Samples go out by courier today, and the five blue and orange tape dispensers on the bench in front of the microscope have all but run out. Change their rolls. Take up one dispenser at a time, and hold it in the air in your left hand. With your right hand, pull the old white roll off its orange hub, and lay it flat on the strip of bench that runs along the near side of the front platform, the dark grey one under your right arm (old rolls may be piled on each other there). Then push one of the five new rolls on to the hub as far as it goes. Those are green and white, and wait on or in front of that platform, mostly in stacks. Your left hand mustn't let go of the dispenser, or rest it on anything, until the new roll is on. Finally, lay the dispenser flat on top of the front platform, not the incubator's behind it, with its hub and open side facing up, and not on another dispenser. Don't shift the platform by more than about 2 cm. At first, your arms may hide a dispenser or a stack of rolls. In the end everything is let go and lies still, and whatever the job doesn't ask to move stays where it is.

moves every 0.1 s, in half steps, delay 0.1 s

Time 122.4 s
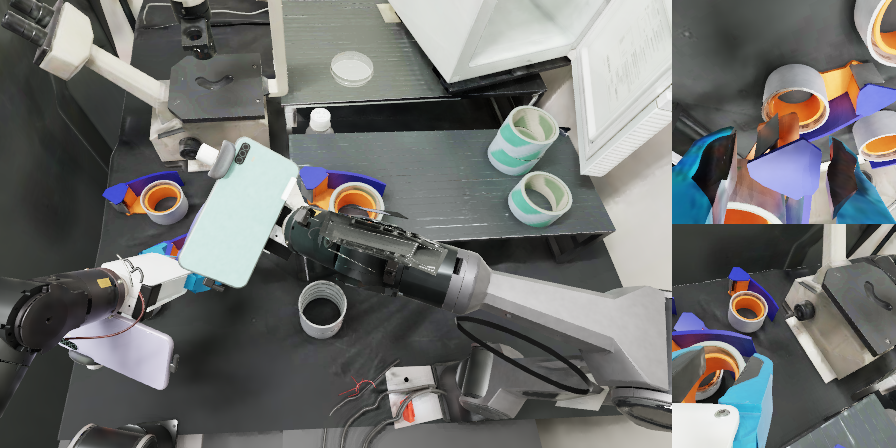C562 R467627323439558555542464584044 L451650307514587548405498531057

R510566524494506484500
R511558522496506485500
R510550517496504488500
R508536513498502492500
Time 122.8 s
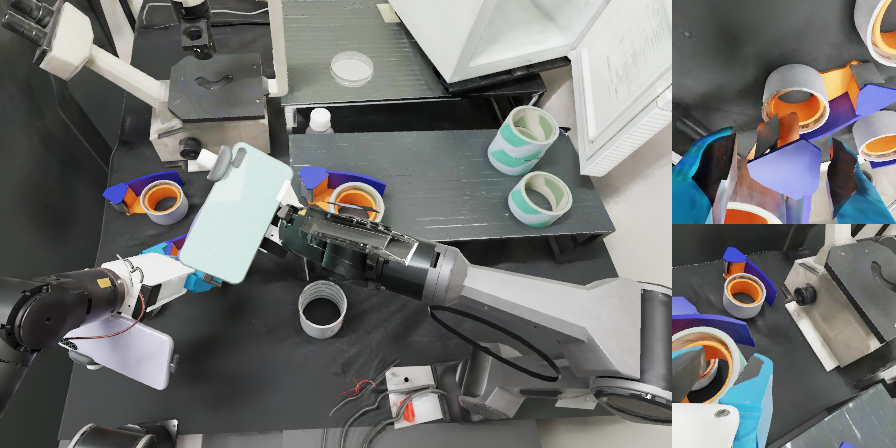C562 R467634325444562555542464584044 L451650307514587548405498531057

R508526510499502494500
R504518508
R504514508
R504514508
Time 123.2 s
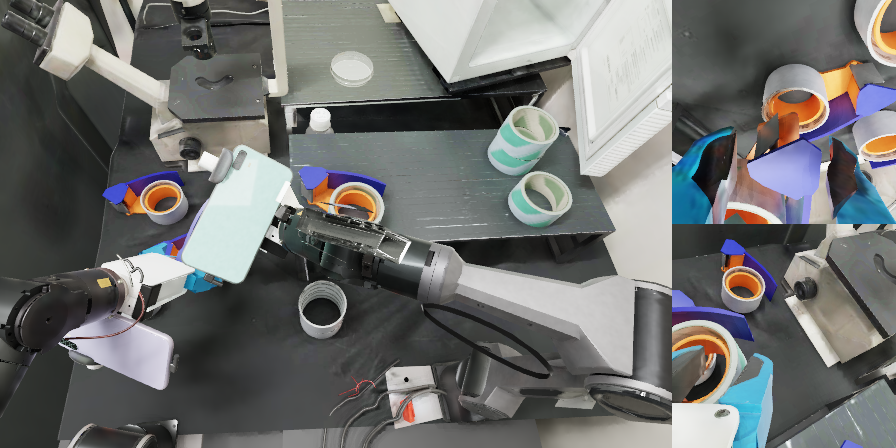C562 R468636325445563555542464583044 L451650307514587548405498530057

R505516506
R504514505499502494460
R503508502499500497460
R502504501499500497472
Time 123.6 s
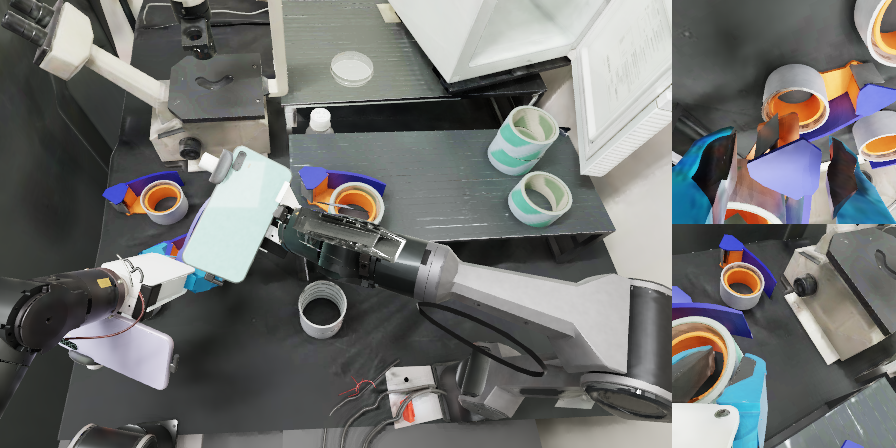C562 R468637326446564555540463583017 L451650307513587547405498531057

R500500500497502501484
R500500500497502501484
R500500500497502501484
hold
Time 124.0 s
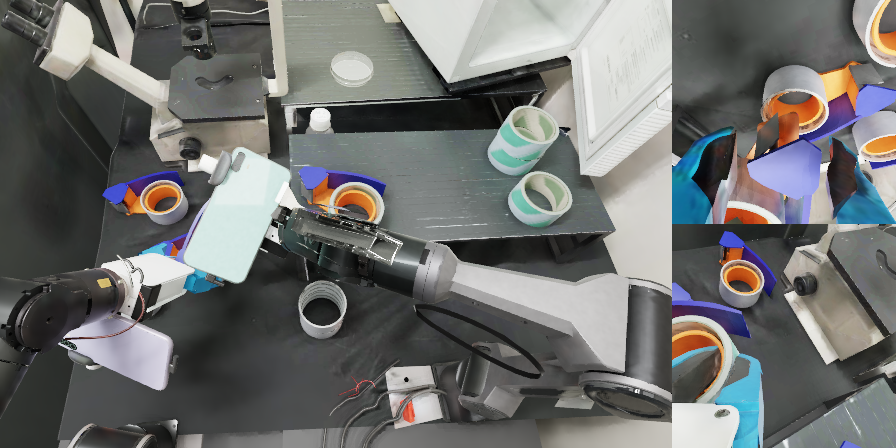C562 R468637326446564555540462583016 L451650307513587547405498531057

hold
hold
hold
L499498502498498499526
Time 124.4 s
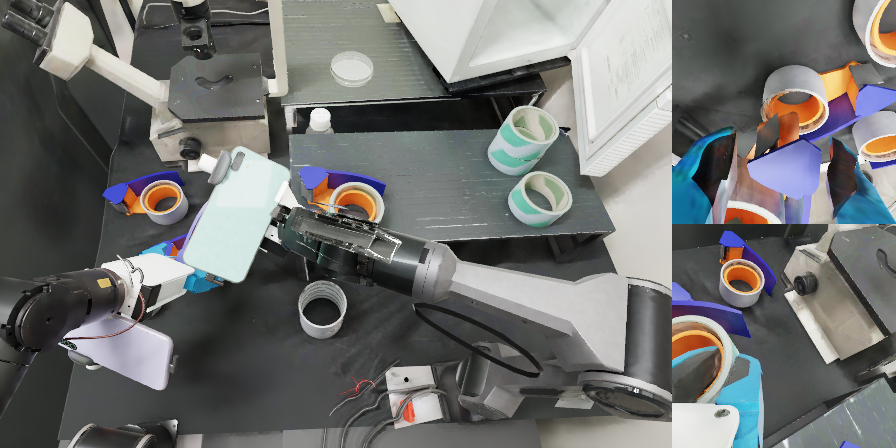C562 R468637326446564555540462584016 L451650307513587547405498531057

L499498502498498499526
L500498500500500500520
R496488499 L497510493
R494484498506496502490 L495514489495504504500
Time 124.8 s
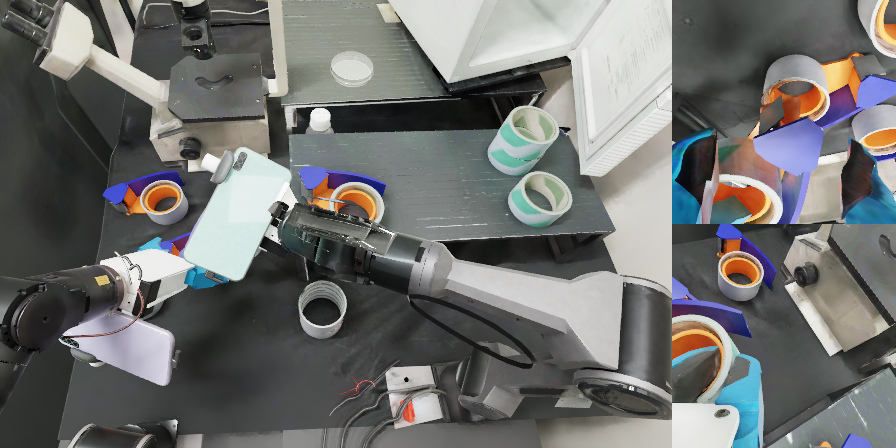C562 R469640326448566554542465583016 L452648308514586549404499529081

R494486498506496502490 L495512489495504504500
R494486498505496503490 L497512491495504504500
R496488499 L498510492
R496490499 L497508493
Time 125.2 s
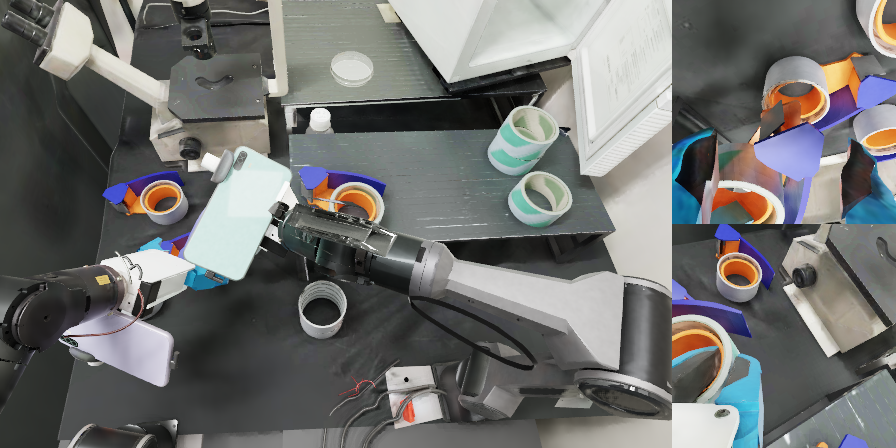C562 R469639327447565555542464583016 L452649308514586548405498531081

R497496498 L494508481
L490510472
L483512444
L477510424
